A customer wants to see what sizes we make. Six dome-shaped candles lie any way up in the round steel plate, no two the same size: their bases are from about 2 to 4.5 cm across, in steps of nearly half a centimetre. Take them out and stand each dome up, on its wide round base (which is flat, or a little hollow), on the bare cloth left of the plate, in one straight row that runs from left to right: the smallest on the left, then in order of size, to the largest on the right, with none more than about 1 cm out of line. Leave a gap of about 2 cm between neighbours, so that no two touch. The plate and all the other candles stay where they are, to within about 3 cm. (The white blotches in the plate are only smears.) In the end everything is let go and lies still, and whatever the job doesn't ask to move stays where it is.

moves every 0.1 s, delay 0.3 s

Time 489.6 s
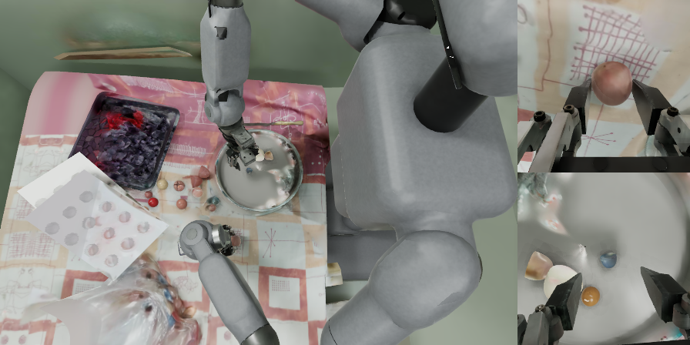C573 R490752330515597480421500439061e485600391 L480761266520598506477499597039e514658192

hold
R501507499499500500471 L500500499500501500514
R502514497498499499471 L500500500500501500514
R503516497499499499479 L499485499500500500512
R502514498499500500493 L498471499500500500505e493481492
R502511497 L495467500e492478492
R501507498 L497479499
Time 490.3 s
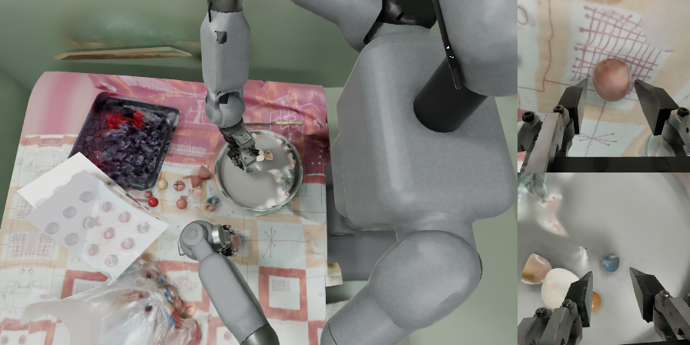C573 R491756330517596479422500438037e485602391 L481760266521598505477499597049e514657192

R500506498 L501485499
R499505497 L502484499
R499505497 L499483500e494485497
R499504497 L498486501e493484497
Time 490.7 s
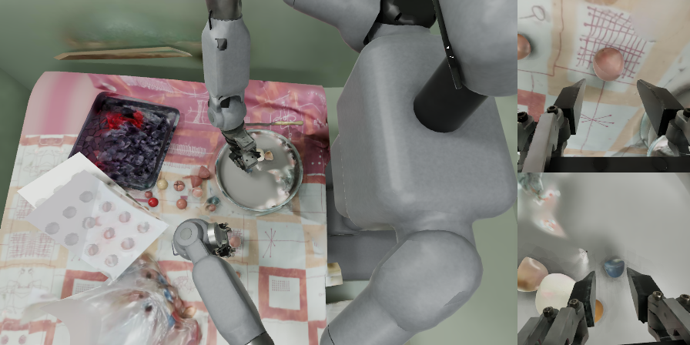C573 R492760329517596478421500438034e484606390 L479750266520598506477499597052e512651190

R499503497 L499489499
R499502497 L501492499
R499502498 L501493499
R499502498 L500493499
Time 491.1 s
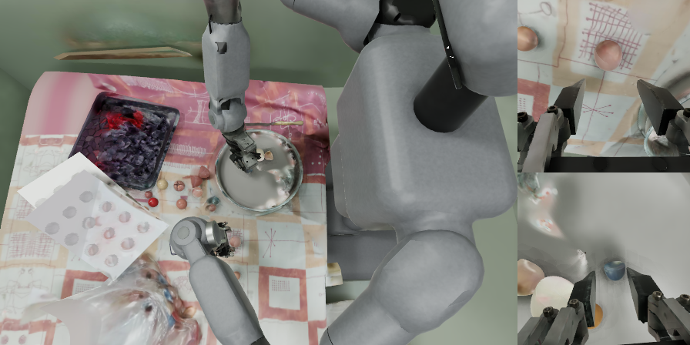C573 R492762329517596478421500438034e483608389 L479745266520598506477499597052e510646189

R499502498 L500493500e496489499
R498502498 L499493500e495488499
R498501498 L500495499
R498500498 L501498499
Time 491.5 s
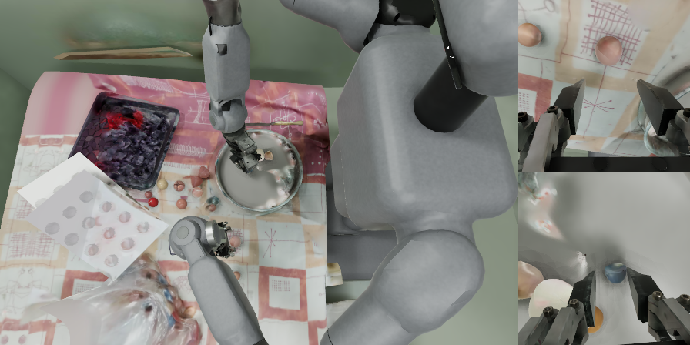C573 R493763329517596478421500438034e483608389 L480742266520598506477499597052e510645188

R498500498
R498500498
hold
hold
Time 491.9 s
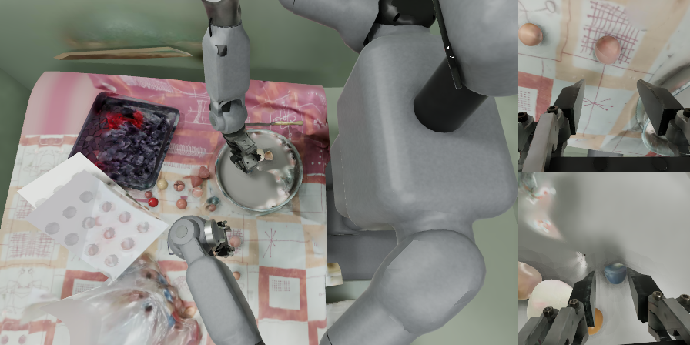C573 R493763328517596478421500438034e483609388 L479740266520598506477499597052e509642188

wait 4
R500500500500499500466
R500500500500499500466
R501500500500500500477
R501500500500500500480
R501500501500500500480
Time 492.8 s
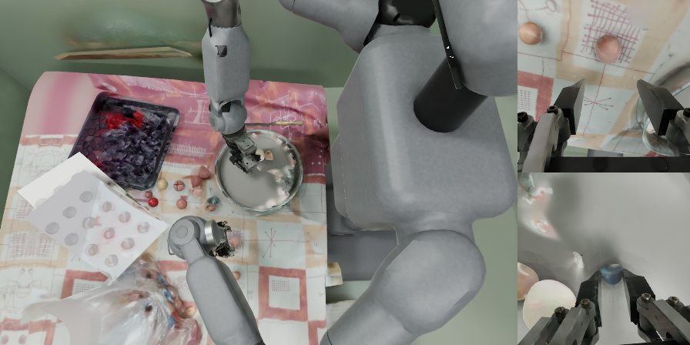C573 R492763328517596478422499438022e483609388 L480740266520598506477499597052e509642188

R501500501500500500480
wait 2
R498485502498497503490
R496470504496493506490
R495469504497493506490
R496477502496491508490
R497483499495488511490 Le496493500
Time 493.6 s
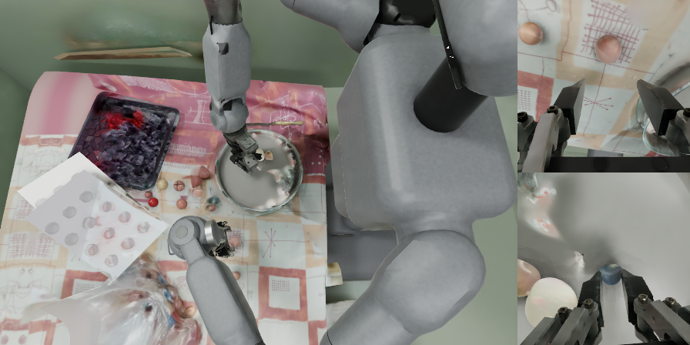C573 R492760328514596477425496435021e484606389 L480740266520598506477499597052e509642188

R500488500495488511490 Le496492501
R501491498495487511490
R501493498496487512490
R502494497496488512490
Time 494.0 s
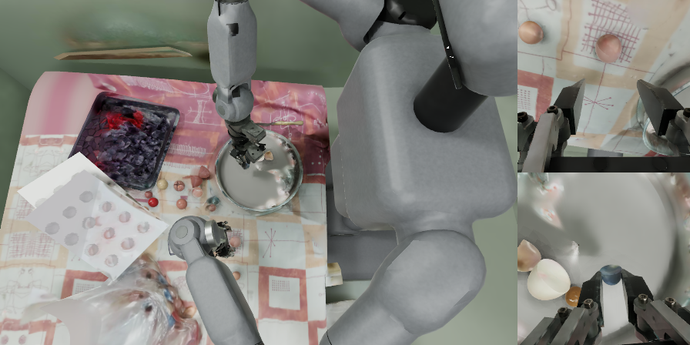C573 R490751328505596472437481424021e487598393 L480740265520598505477499597052e509641188

R503494495497488512490e502499503
R502494495498488512490
R502493492497488512490
R502494493498487513490
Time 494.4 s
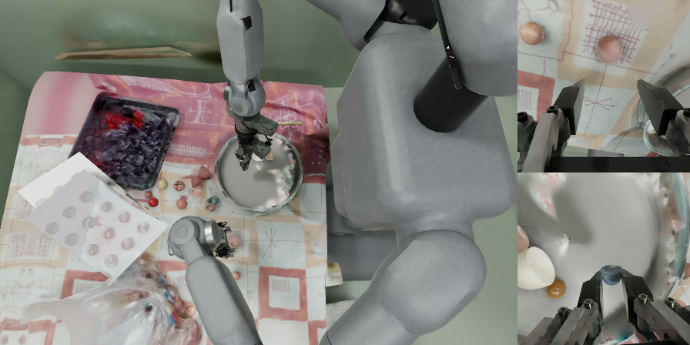C573 R489748326493594465458466416021e487596393 L480740265520598505477499597052e508640188

R502493492499487513490
R503493491499488513490
R503494490499488513490 Le497495501
R505494490500488513490 Le497494501
